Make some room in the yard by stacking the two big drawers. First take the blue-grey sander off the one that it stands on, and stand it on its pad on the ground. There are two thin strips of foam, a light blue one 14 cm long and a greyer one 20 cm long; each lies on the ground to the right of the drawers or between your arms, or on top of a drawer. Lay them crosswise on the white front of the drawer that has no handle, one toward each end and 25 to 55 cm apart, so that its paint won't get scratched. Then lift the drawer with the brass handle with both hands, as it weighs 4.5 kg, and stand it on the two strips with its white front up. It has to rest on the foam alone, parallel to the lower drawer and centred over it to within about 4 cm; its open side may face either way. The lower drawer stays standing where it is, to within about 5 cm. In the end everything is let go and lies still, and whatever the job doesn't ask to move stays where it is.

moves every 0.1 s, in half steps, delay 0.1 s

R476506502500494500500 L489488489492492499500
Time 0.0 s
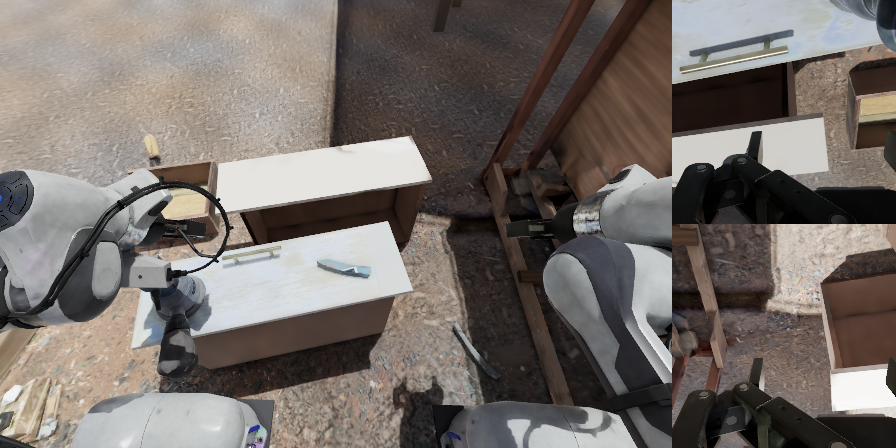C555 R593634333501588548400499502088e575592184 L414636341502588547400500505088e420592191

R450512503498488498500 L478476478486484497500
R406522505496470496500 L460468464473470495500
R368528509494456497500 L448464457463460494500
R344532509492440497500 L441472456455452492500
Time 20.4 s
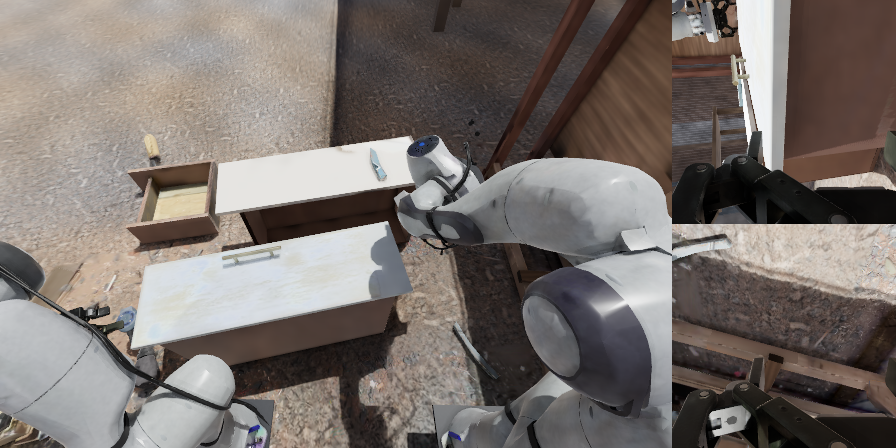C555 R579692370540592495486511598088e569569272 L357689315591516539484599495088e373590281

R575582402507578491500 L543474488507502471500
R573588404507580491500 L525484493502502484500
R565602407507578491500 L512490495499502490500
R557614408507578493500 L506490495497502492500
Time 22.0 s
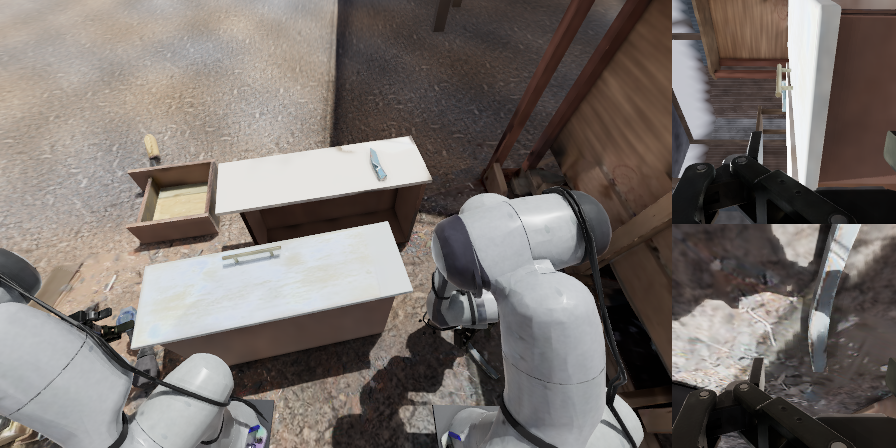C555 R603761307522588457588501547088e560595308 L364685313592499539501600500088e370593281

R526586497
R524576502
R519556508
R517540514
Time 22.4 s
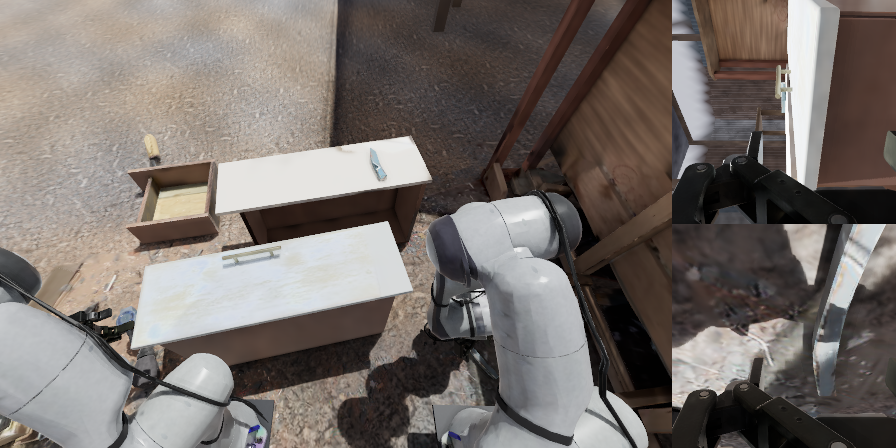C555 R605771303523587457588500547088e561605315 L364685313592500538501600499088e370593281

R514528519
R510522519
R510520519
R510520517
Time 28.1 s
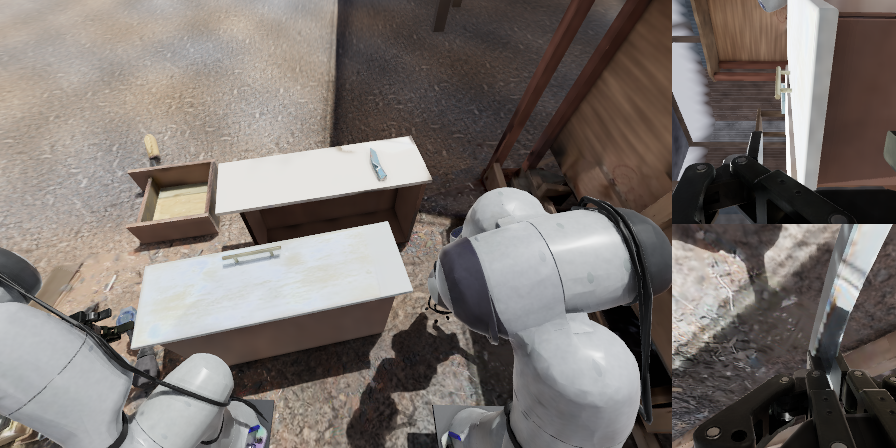C555 R604733323535588467570499571011e556578286 L364685313593500538500600500088e370593281

R470342605500448504490
R465340612502446502490
R461338616504444502490
R455338619504442502490
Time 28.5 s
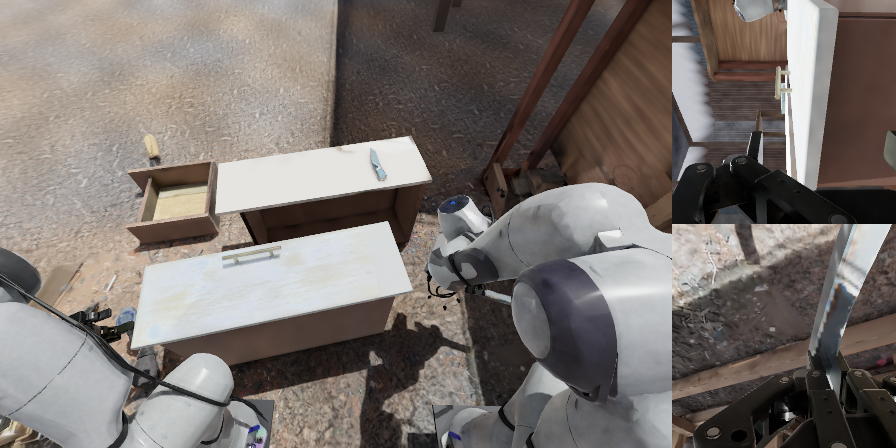C555 R597710339543588478544502590011e571568270 L364685313593500538500600500088e370593281

R452338621504440502490
R444342622504436500490
R436346625506434497490
R424356624505434493490
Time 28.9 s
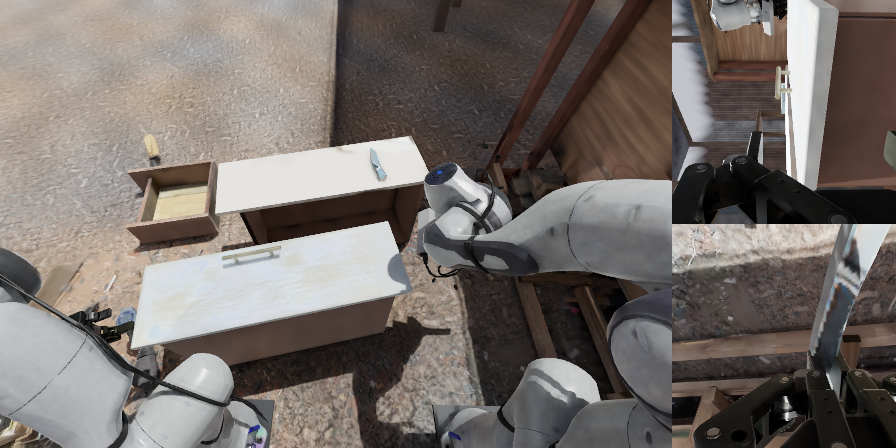C555 R588693352543590490518503598011e582566263 L364685313593500538500600500088e370593281

R414364623507434491490
R403376620507432491490
R395386619507432489490
R385398616507432489490
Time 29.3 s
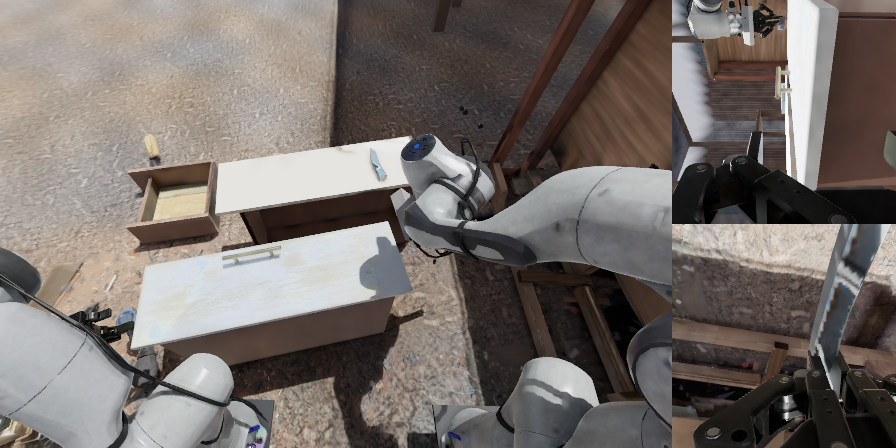C555 R571677367542591506482501598011e583566261 L364685313593500538500600500088e370593281

R377410617507432489490
R363428618507434489490
R353444617507434489490
R347458616507436489490
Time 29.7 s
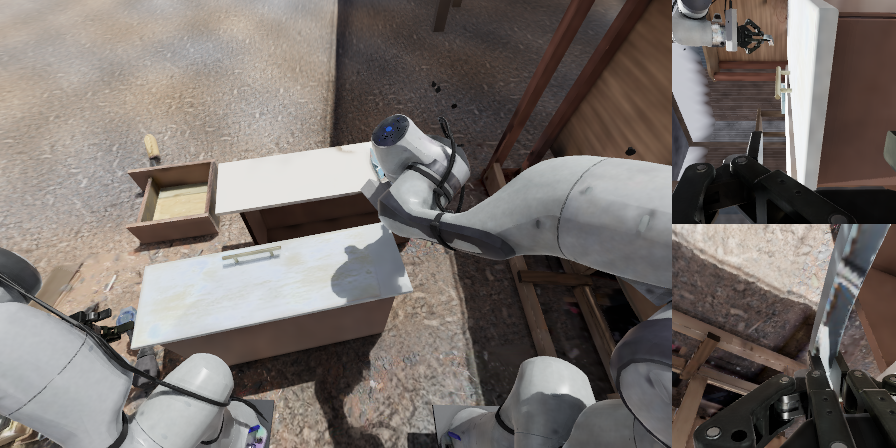C555 R551665379536591522448500585011e577566262 L364685313593500538500600500088e370593281

R340466614507436489490
R338474610507438489490
R336478609509440489490
R334484607509440491490
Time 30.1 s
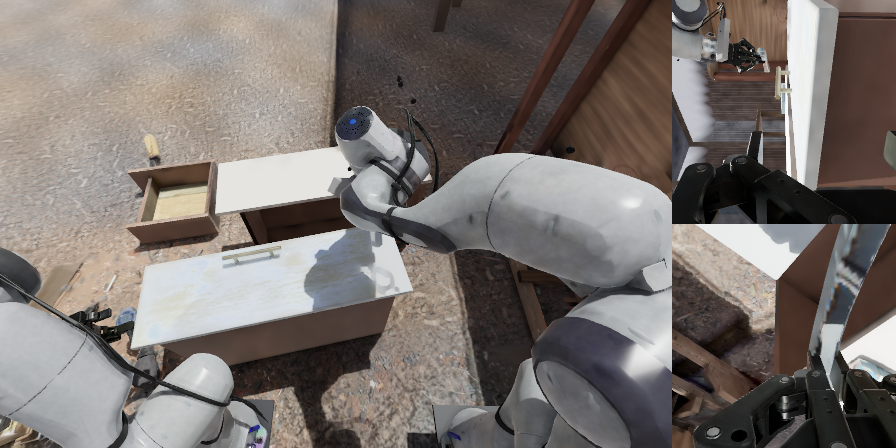C555 R526662389526591534422499563011e564568266 L364685313593500538500600500088e370593281

R334488607509442491490
R334492607507444491490
R331496605507444491490
R329500605507448493490
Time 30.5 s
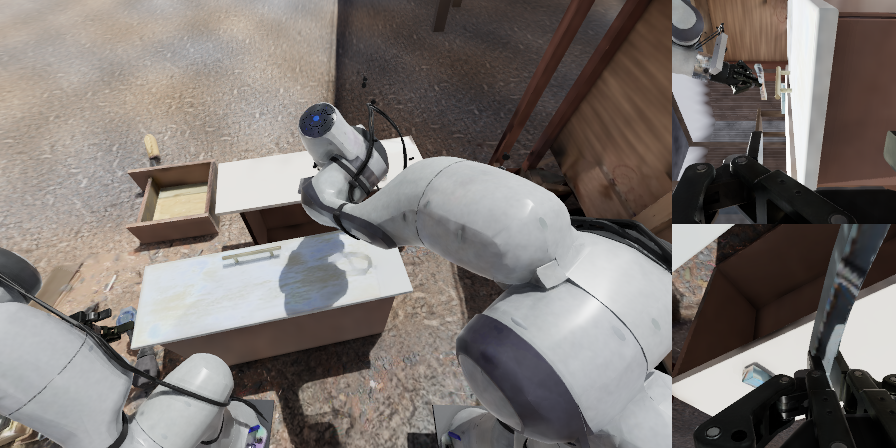C555 R500660399514590541407498536011e550573271 L364685313593500538500600500088e370593281

R325506604508450495490
R323510602506452495490
R321512602506454495490
R325516600506458495490
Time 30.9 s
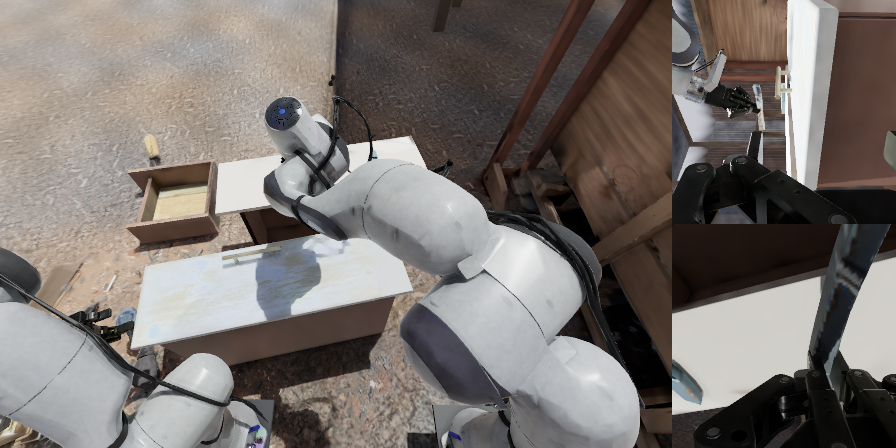C555 R475660408503589545400498509011e538583280 L364685313593500538500600500088e370593281

R328520593504464496490
R351548581504468496490
R374576573504472496490
R419600558502482496490
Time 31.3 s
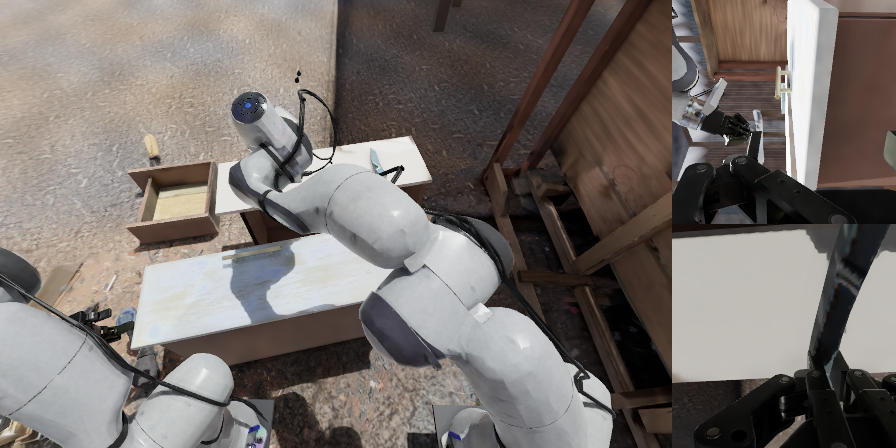C555 R451662416494589546401499490011e529598291 L364685313593500538500600500088e370593281

R458610546502492498490
R483596536
R493576527
R494544523
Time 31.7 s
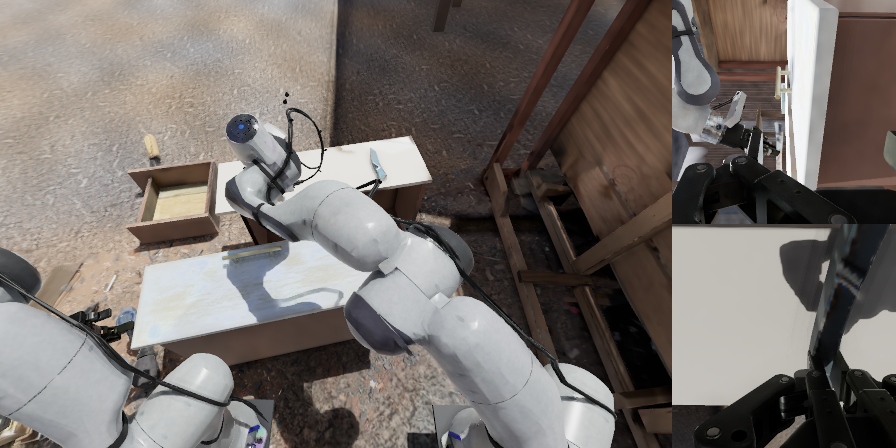C555 R444677420494589545401501484011e524611297 L364685313593500538500600500088e370593281

R496522518
R496512517
R498512516
R498512516
R498512516
R498512516
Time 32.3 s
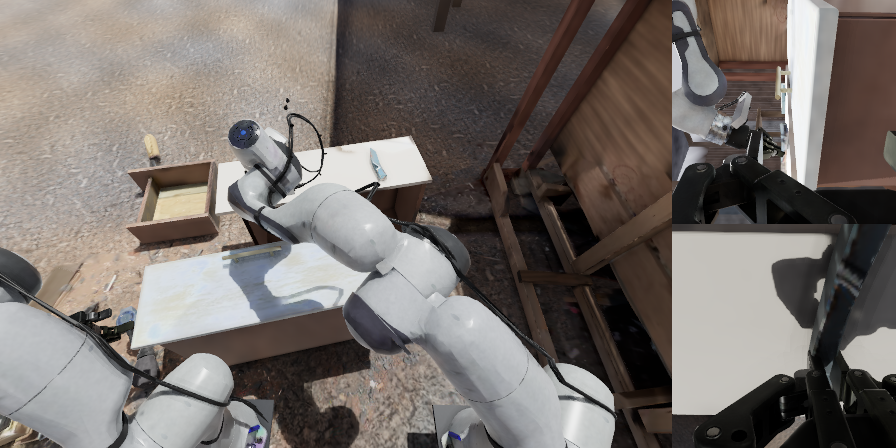C555 R444680420494589546401501484011e523613298 L364685313593500538500600500088e370593281

R497512514
R497512512
R499512508
R498512504
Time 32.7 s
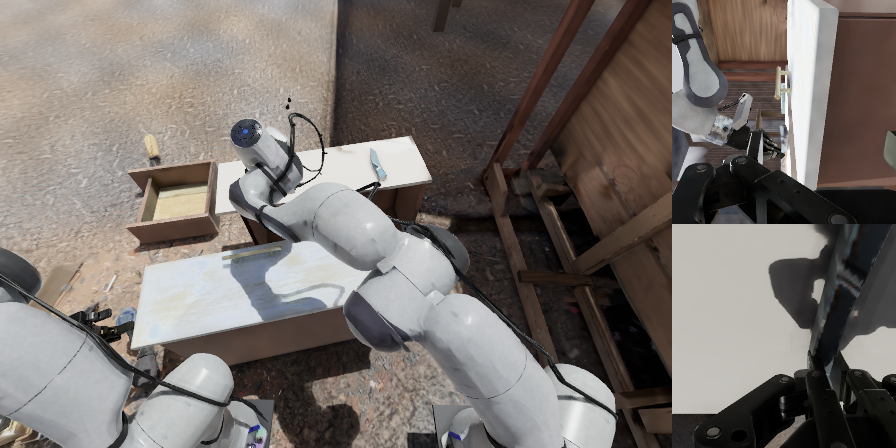C555 R444680422492588546401500484011e524614299 L364685313593500538500600500088e370593281

R500512500
R500512500
R502512498
R502510498
R502510498500500498531
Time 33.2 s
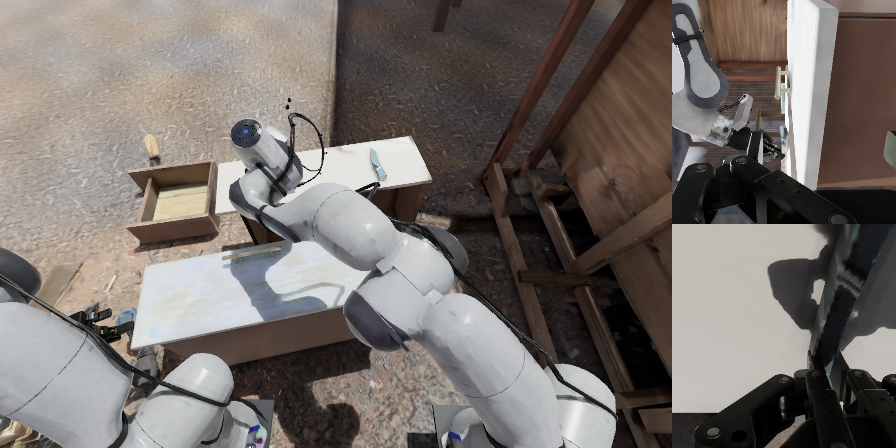C555 R443680422492588547401500484011e524615299 L364685313593500538500600500088e370593281

R502510498500500498531
R502510498500500498531
R500510498500500498519
R498500498500500500505
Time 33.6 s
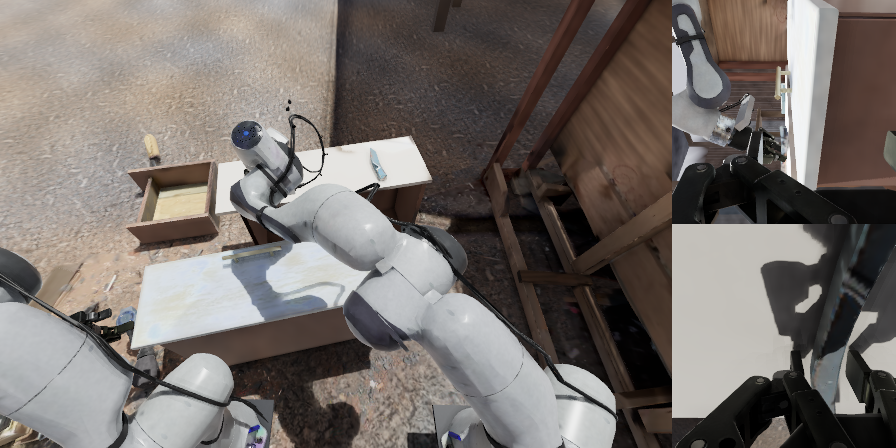C555 R444682423493588546401500484039e523616299 L364685313593500538500600500088e370593281

R500492498
R500492498
R500492498
R500494498
R500494498
R502496496
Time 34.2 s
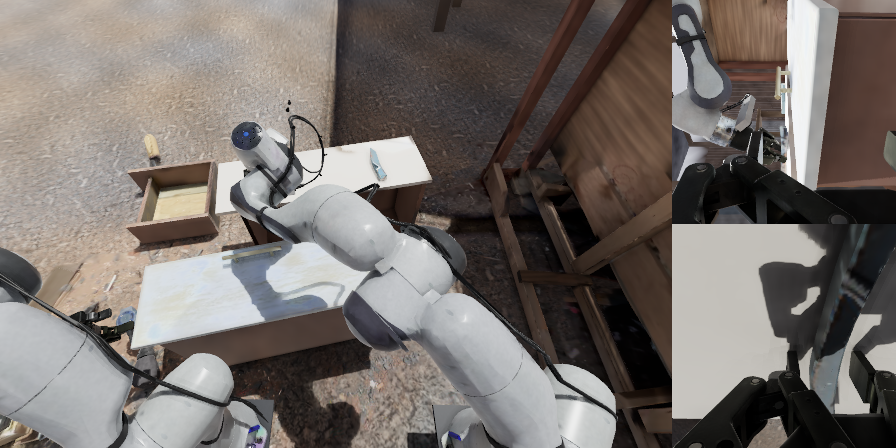C555 R443682423493588546401500484042e523616299 L364685313593500538500600500088e370593281

R502496496
R504474483
R505450471 L500502500
R530426455497500508510
R558414440494500517510
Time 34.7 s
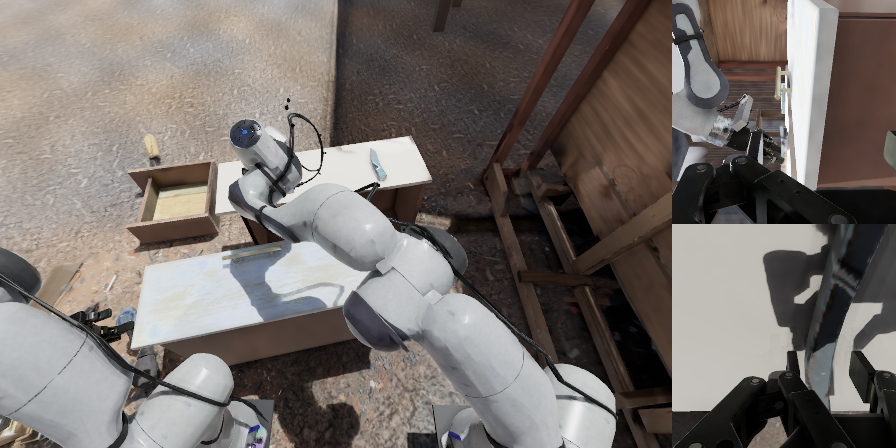C555 R442678422491588547401499484042e524613299 L364685313593500538500600500088e370593281

R608428431491500527518
R645446421487498531509
R676472414485496536517
R692486407486494538509
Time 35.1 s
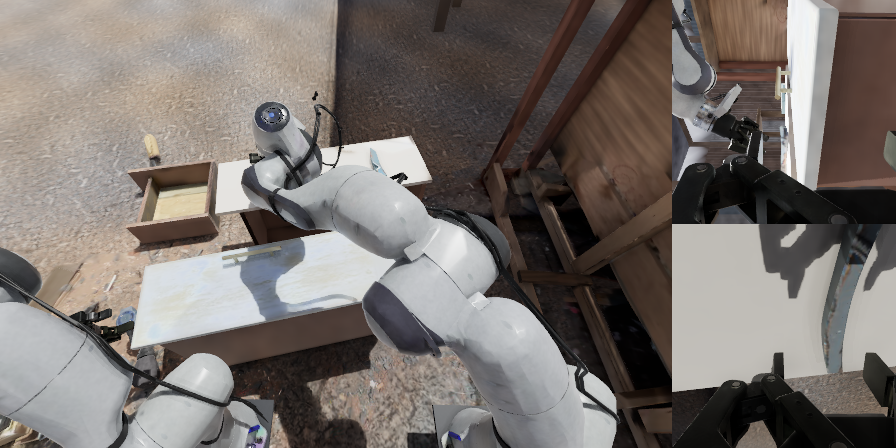C555 R456666420477586546403482486062e536594292 L364685313593500538501600500088e370593281

R688494405488494537515
R680496408490494537507
R660496412491494535513
R645496419495494533506
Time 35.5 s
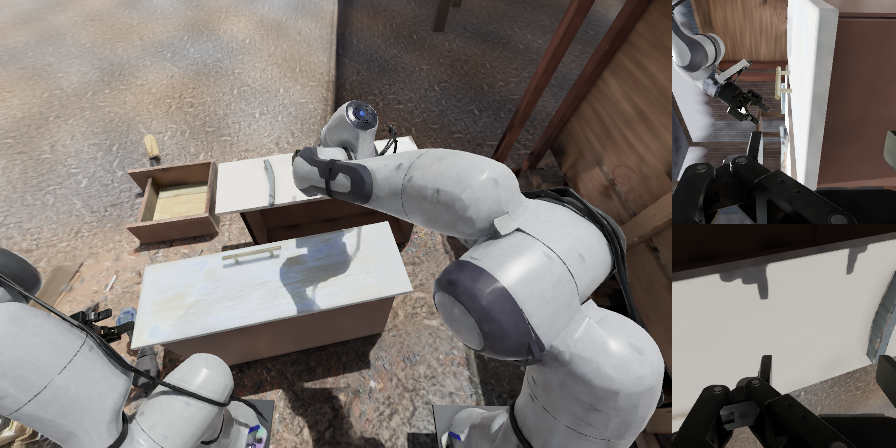C555 R483665412458581540410459487077e554579286 L364685313593500538501600500088e370593281

R635498426495496533511
R630498431495496533505
R635504424492496539505
R643504418491494547500
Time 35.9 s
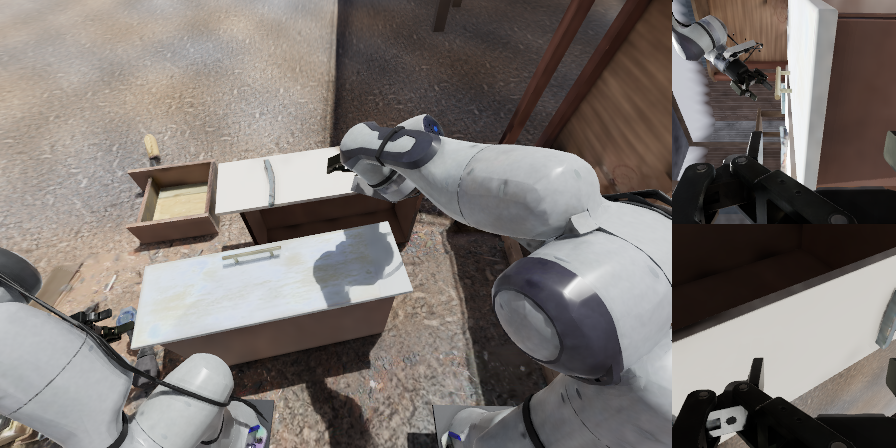C555 R501665407444574538418444488088e565573280 L364685313593500538501600500088e370593281

R652510409491494555500
R655516400492494559500
R648526389490496563500
R635534378490496565500
